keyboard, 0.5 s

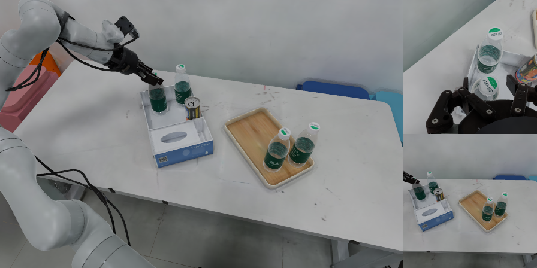R -162 587 696, 52 76 39, 60 0 -80, 66. Camera 767, -1 80 61, 100 1 0

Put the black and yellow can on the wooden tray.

> d12 r39 s40
